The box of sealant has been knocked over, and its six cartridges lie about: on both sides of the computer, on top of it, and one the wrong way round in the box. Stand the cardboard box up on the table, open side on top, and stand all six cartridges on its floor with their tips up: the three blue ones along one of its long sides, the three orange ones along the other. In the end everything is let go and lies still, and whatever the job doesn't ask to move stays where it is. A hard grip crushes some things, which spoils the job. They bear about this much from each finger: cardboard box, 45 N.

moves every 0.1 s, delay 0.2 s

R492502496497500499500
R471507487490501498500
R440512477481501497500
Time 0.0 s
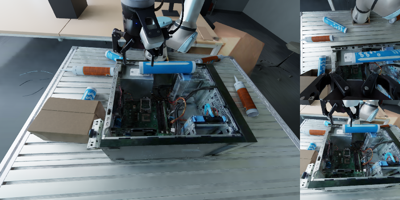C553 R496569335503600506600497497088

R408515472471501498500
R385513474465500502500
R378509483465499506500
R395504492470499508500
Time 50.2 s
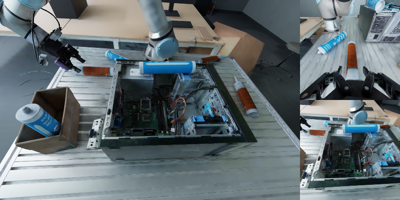C553 R421614380564576504506500400077

R501518500
R501515500500500500490
R501513500500500500490
R501508500500500500479
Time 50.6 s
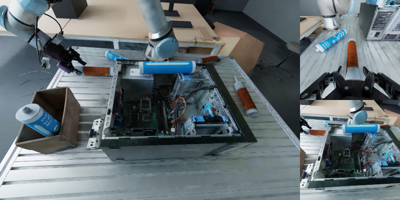C553 R421618380564576504506500400077

R501505500500500500479
R501502500500500500477
R501500500500500500483
R501499500500500500482
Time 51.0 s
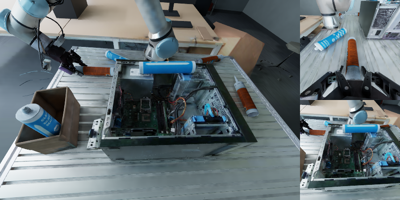C553 R421620380564577504506500400061

R501498500500500500488
R501496500500500500484
R501495500500500500487
R501489500500500500489
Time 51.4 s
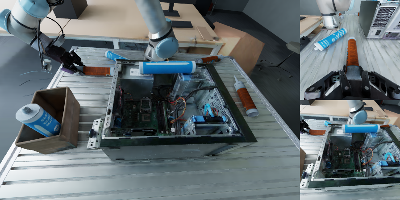C553 R421620380564577504506500400048

R500484500500500500489
R500480500500500500489
R499476500
R499475500
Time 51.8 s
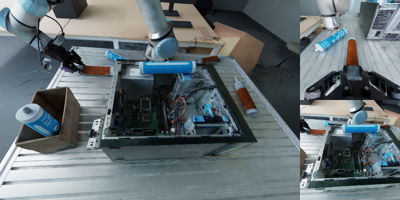C553 R421618380565576504506500400048

R499479500
R499484500
R499490500
R499494500
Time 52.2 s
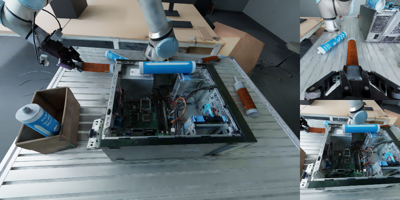C553 R421613380565576504506500400048

R500496500
R500497500
R500498500
hold
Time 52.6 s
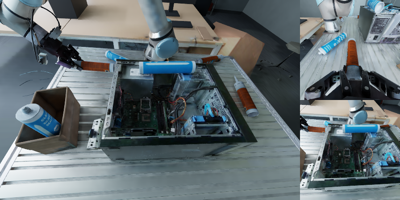C553 R421611380565576504506500400048

hold
hold
hold
hold
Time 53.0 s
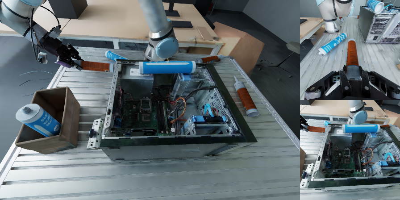C553 R421611380564576504506500400048

R499499498499499500490
R496494491496496500490
R492486482490492501490
R488477469484487502490
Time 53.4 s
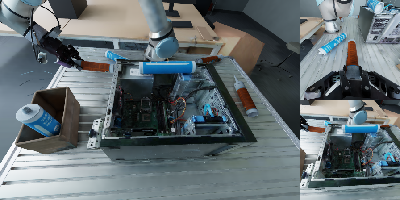C553 R421611380564577504506500400048

R484466456478482503490
R482455444472477504490
R482445434468472505490
R484436425464468506490
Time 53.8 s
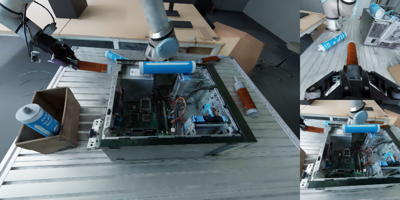C553 R417605372563578500518486403048

R487428419461465507490
R491421415459463507490
R497417414458462508490
R503415415458462509490
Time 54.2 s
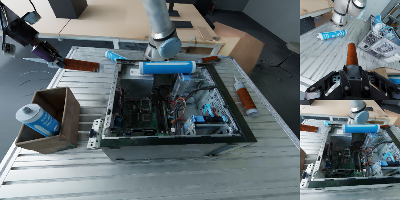C553 R413589354560580492543460419048

R508415418459463509490
R512418424461466510490
R515424431465469509490
R517433441470473509490
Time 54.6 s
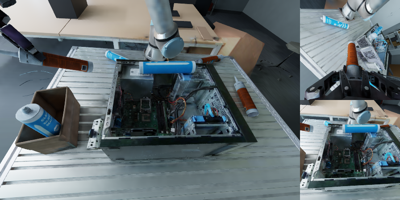C553 R413569334558580483567442454048

R516444452475477507490
R513459465482483506490
R509473478488489504490
R506485487493494502490
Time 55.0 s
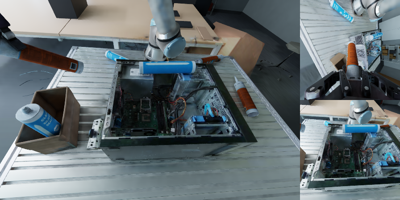C553 R417554321557579476578439485048

R503492493496497501490
R502496496
R501498498
R501499498
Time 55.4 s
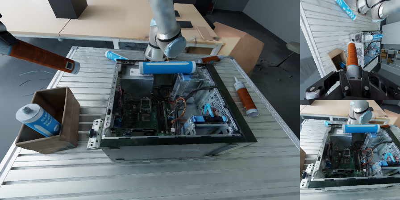C553 R418550318557578474580440492048

hold
hold
hold
hold
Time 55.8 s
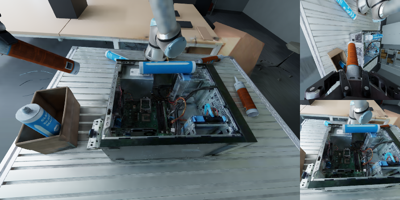C553 R418550317557578474580440493048

R500500499499499500490
R501500495496497501490
R501500489490493503490
R502499481484488505490
R503499473478483507490
R505498466472479510490
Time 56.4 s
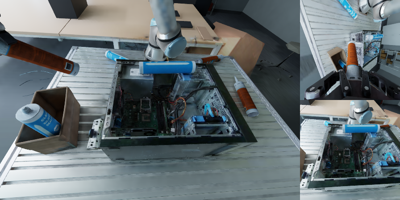C553 R418550316557578472581441499048

R506497461468476512490
R507497458464474514490
R507495457463473515490
R508493457462473516490
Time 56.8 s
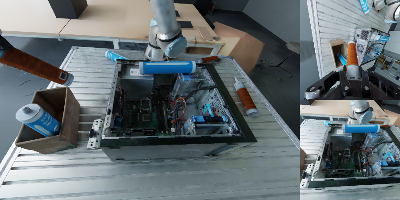C553 R420549307556575464583451527048

R508492459463474517490
R508492462465476517490
R507493466469479516490
R506494472474482513490
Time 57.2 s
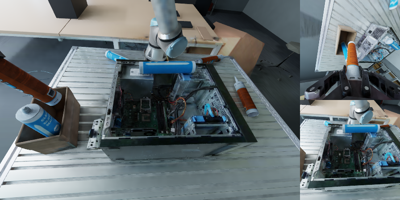C553 R421547297555569454578475557048

R504495480481487510490
R503497487488492506490
R501499493493495504490
R501501496497498502490
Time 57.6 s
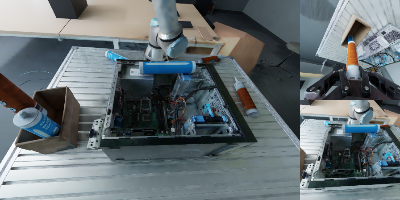C553 R423545291555565448571497570048

R500502498
R500502499
hold
hold
